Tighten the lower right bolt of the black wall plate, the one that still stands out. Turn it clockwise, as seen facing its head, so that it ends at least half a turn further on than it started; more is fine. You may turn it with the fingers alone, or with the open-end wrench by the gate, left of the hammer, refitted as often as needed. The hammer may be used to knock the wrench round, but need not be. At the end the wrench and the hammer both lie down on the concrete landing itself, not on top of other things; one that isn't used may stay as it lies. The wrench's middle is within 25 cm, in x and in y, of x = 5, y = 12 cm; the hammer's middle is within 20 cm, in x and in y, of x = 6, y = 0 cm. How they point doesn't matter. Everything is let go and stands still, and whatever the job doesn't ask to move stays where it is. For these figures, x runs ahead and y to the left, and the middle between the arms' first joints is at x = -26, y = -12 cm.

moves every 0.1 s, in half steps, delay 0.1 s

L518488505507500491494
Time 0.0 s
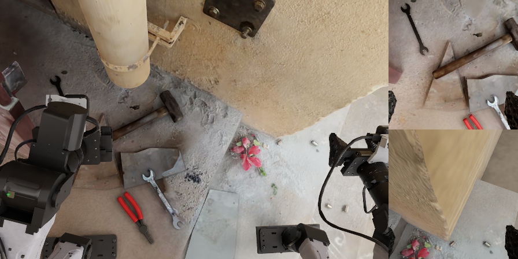C576 R613665288497556583600502503094 L459663282499588548600499504094

L535476509515498482494
L562456519522496471486
L585438524532496462489
L599422530537494455485
L600408534541490451490
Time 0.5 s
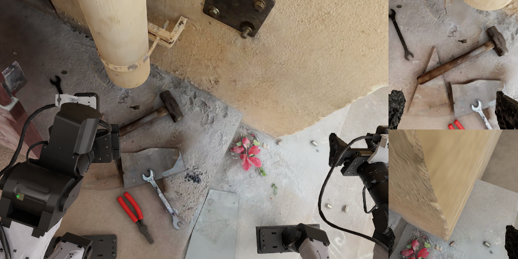C576 R613665288497556583600502503094 L466661283506585552600491503079

L600400538544488448485
L599398542544488448490
L591402543542488449485
L582404546541486451490
L565418544536486461494
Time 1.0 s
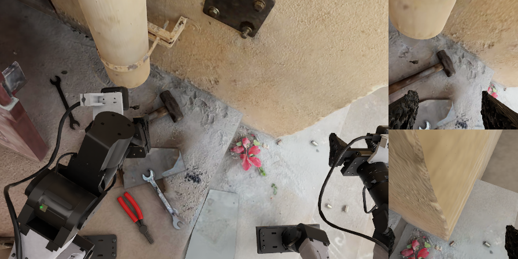C576 R613665288497556583600502503094 L488649289527568568593463500053

L564424546534486462490
L566432548534486462490
L562442547529488466494
L564444549529488466500
L567440552531488464500
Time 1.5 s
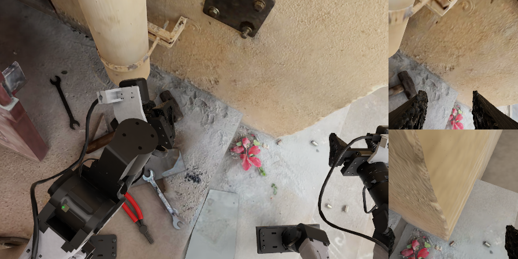C576 R613665288497556583600502503094 L501640295537550578584446495040

L562444547529488466500
L564444549529490464500
L563442551532488462500
L560444547529490464500
L554448544529490464500
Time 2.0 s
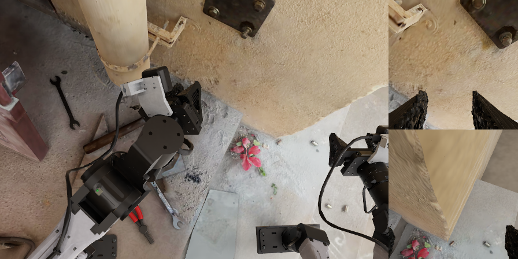C576 R613665288497556583600502503094 L514634302541532585574433489040

L543450538527490465500
L536454533527490467500
L530458529524492471500
L521464521520494477500
L516468518517494478500
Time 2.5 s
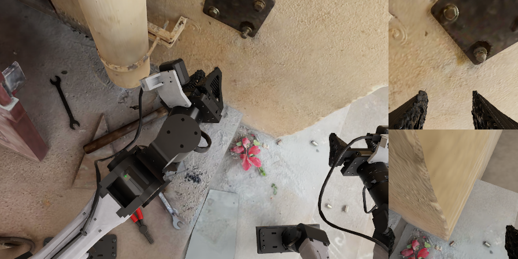C576 R613665288497556583600502503094 L523631308542516589564425483040

L514470514515494480500
L516474514515496482500
L518480515515496482500
L518484515513496482500
L516484512512496484500
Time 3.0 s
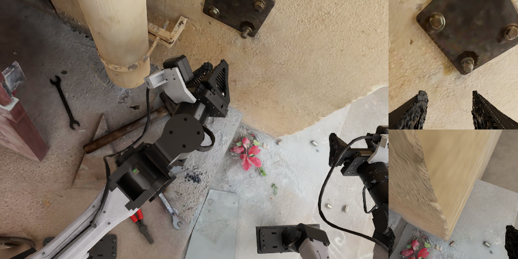C576 R613665288497556583600502503094 L525628311542506590558421479040

L511482508510496487500
L505484505508496489500
L502486502505498493500
L502490502505498493500
L504492503503498494500
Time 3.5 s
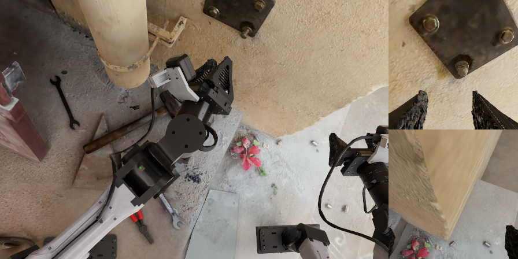C576 R613665288497556583600502503094 L527627312542502591555420477040

L504492503503498494500
L502492502503498494500
L504494503503498494500
L504494503503498496500
L502492502503498496500
L504492503503498496500
L504492503503498496500
L502492502503498496500
L502492502503498494500
L502492502505498495500
L502492502503498494500
L502492502503498496500
L502494502
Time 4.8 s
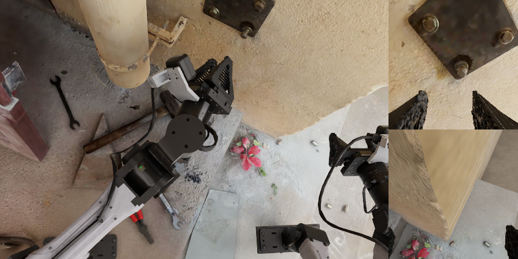C576 R613665288497556583600502503094 L527627312542502591554419476040

L502492502
L502492502
L502494502
L502492502
L502494500
L502492502
L502494502
L507492507498498484500
L510492514492498471500
L517492521487498462500
L520484527486498454500
L518470527487498450500
L516462527487498448500
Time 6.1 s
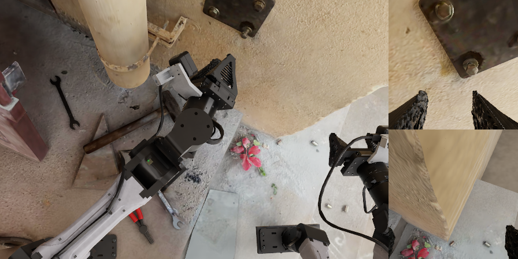C576 R613665288497556583600502503094 L530631315542504591543411485040

L514460526488498446500
L516466527485498447500
L518472527485498447500
L516476529485498449500
L509480520489498462500
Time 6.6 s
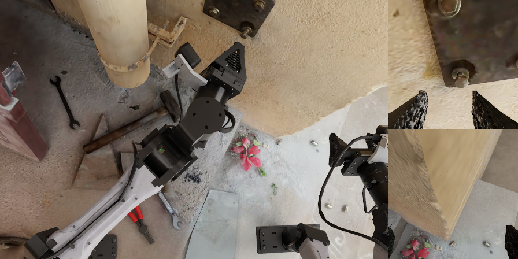C576 R613665288497556583600502503094 L534629320542502591516401495040

L507480519491498466500
L505478519490498468500
L507476521490498468500
L504482517493498475500
L502488516490498472500
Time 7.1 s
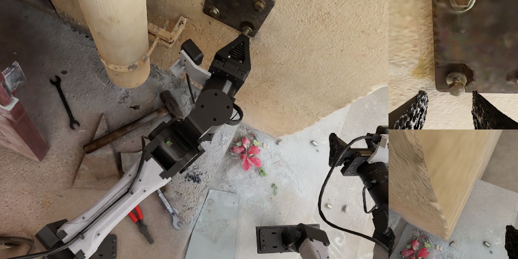C576 R613665288497556583600502503094 L537628323542501591499400501040

L501488518488498468500
L501486518490498470500
L500486516493498479500
L498488514496498487500
L498486512499498492500
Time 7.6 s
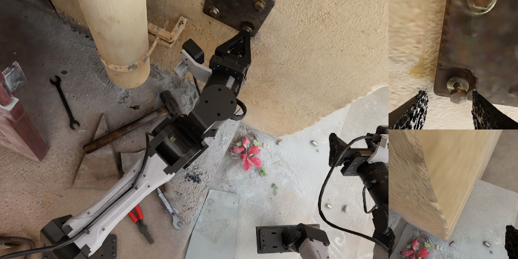C576 R613665288497556583600502503094 L538628325541501591484402508040

L497486510501498494500
L497490510
L495488507
L495488507
L497488508
L495488507
L497488508
L497488508
L497488508
L495488507
L495488507
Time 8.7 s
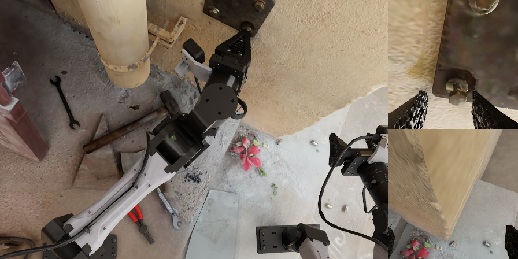C576 R613665288497556583600502503094 L538628325541501591482402509040

L495490507
L497490506
L497490506
L497490506
L497488506
L497488506
L497488506
L497490504
L497492504
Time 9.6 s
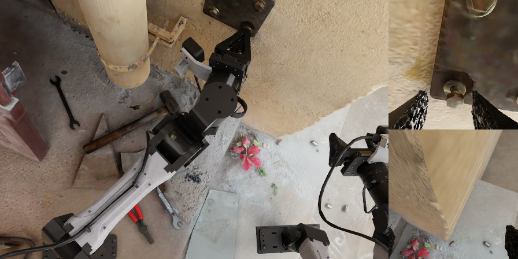C576 R613665288497556583600502503094 L538627326541501591482402509040

L497494504
L497494504
L497494504
L497494504
L499494504500498498461
L500496502500498498461
L500498502500498500483
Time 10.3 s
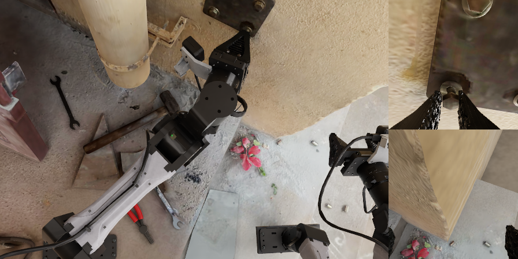C576 R613665288497556583600502503094 L538626326541500591481402508018

L500502502500500500488
L500502502500500500488
L500502500500500500488
L500502502511498524490
L500502502520498547490
L500502502533498577490
L500502502546496604490
L500502502552496620490
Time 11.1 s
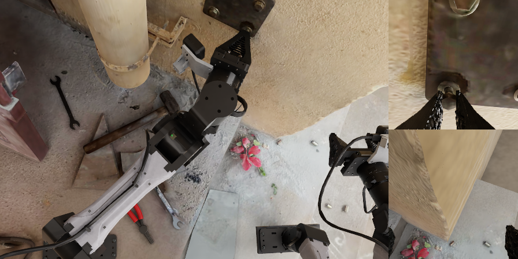C576 R613665288497556583600502503094 L538626326541500591494400502013

L500500502557496627490
L500502502558496632490
L500500502558496633490
L500500502559496636490
L500500502559496636490
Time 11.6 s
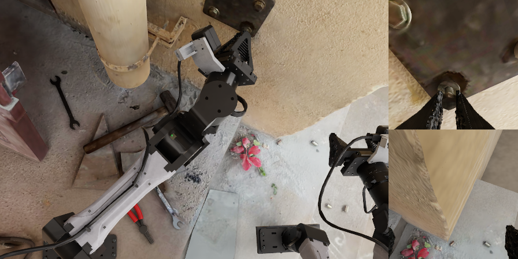C576 R613665288497556583600502503094 L538626326540500591547415479013

L500500500559496636490
L500500502559496636490
L500500502559496636490
L500500500559496636490
L500500500559496636490
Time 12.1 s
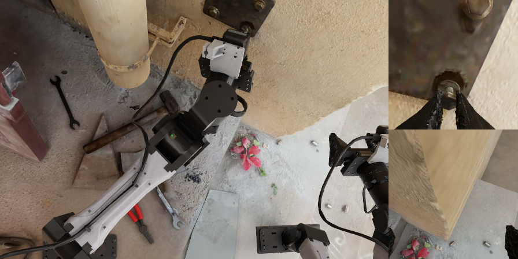C576 R613665288497556583600502503094 L538626326540500592590479461014

L502500500558496633490
L502500500558496633490
L502500500558496633490
L502500500557498635490
L502500500557498635490
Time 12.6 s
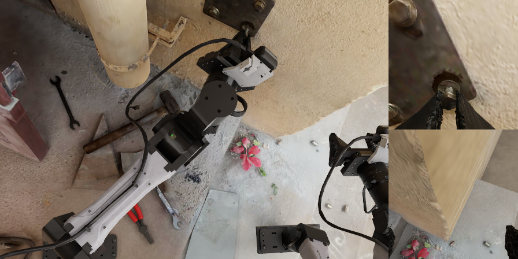C576 R613665288497556583600502503094 L538626326540500592579551466014

L502500500557498635490
L502500500558498633490
L502500500558496633490
L502500500558498633490
L502500500555498627490
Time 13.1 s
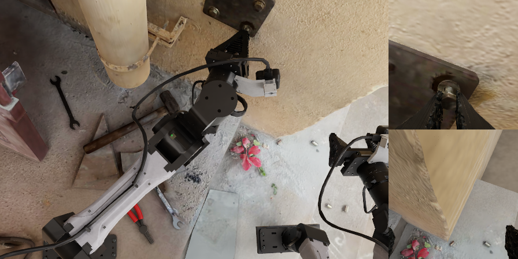C576 R613665288497556583600502503094 L538626326540500592527596488014

L502500500552498618490
L502502500546498604490
L502502500539498592490
L502502500531498569490
L502502500521498549490
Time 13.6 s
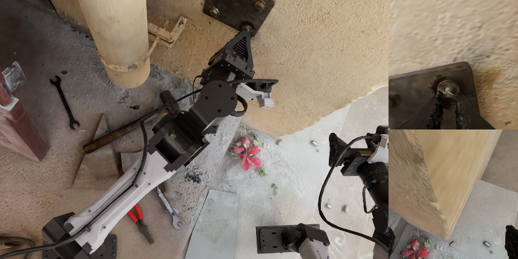C576 R613665288497556583600502503094 L538626326540500591474596512014

L502502500515498535490
L502502500512500528490
L502502500511500524490
L502502500509500521490
L502502500507500519490
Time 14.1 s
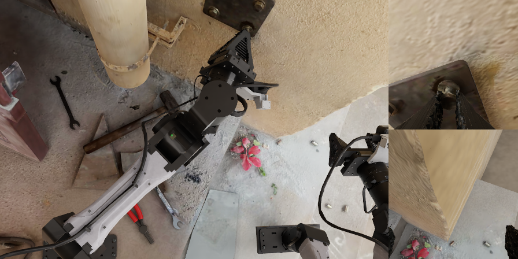C576 R613665288497556583600502503094 L538626326540500591465592516014

L502502500507500519490
L502502500507500519525
L502502500507500519525
L502502500506500517520
L502500500505500509500
hold
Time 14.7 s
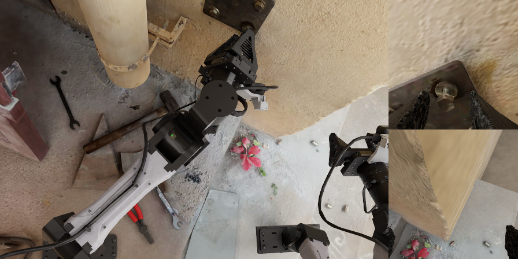C576 R613665288497556583600502503094 L538627326540500591458589518037

L502496500
L496496487
L490496474
L482498455
L474490442
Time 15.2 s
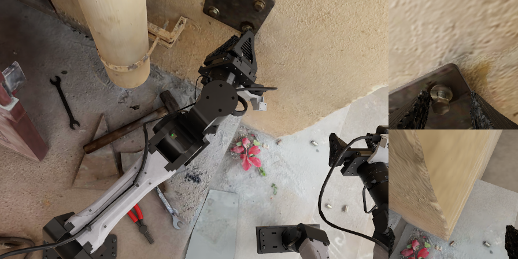C576 R613665288497556583600502503094 L538629326541502591455587518037

L467478435
L468478443503498494500
L473478452503498494500
L476478456503498494500
L478476458503498492500
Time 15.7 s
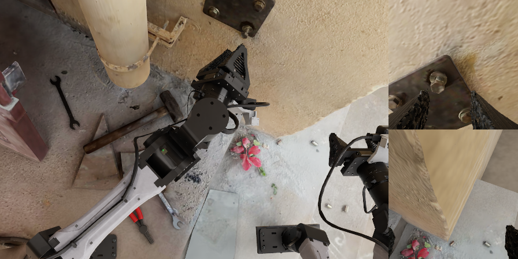C576 R613665288497556583600502503094 L535630319541503591454587518038

L479476461505498493500
L477476460505498493500
L479476463505498493500
L479472465505498493500
L482470469505498491500
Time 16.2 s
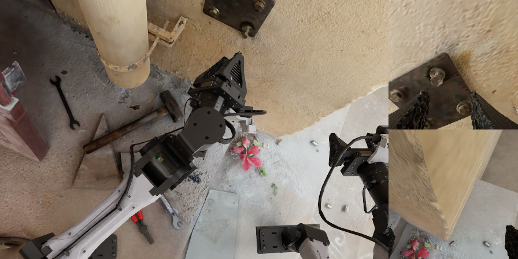C576 R613665288497556583600502503094 L534631315541504591453587518038

L484472473505498491500
L485476478505498493500
L485478478505498493500
L485476478505498493500
L487476478505498491500
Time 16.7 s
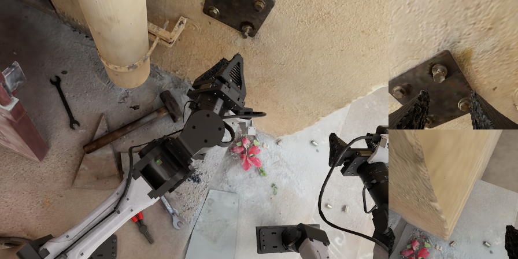C576 R613665288497556583600502503094 L533630314541503591453587518038

L487472478505500491500
L487472478505500491500
L487472478505500491500
L487472478505500491500
L487472478505500491500
L487472478505500491500
L487472480505500491500
L492478489503498492500
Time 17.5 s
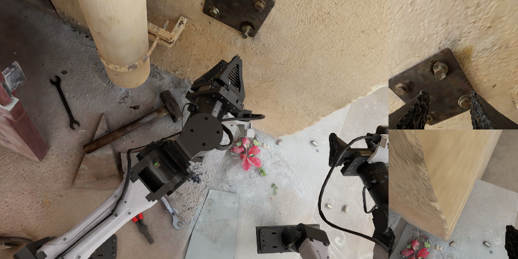C576 R613665288497556583600502503094 L532630313541503591453587518038

L497490495501498494500
hold
hold
hold
hold
hold
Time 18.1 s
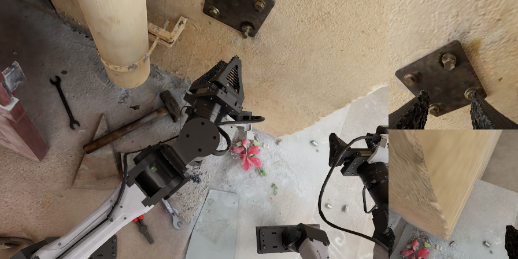C576 R613665288497556583600502503094 L531627311540500592455587519038

hold
hold
hold
hold
L502504502
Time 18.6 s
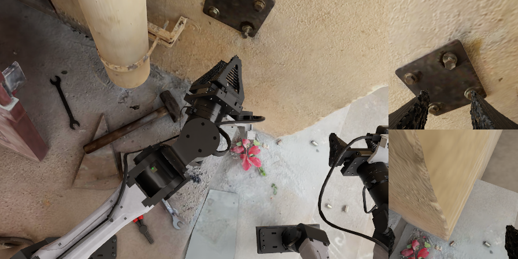C576 R613665288497556583600502503094 L531626311540500592457588519038

L502504502
L502504502
L502504502
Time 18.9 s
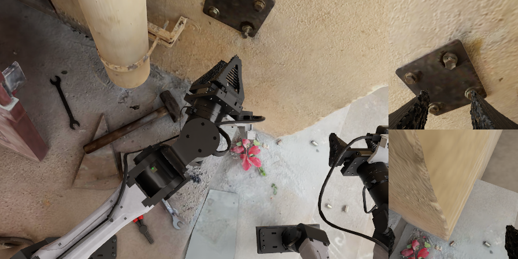C576 R613665288497556583600502503094 L531626311540500592457588519038

done
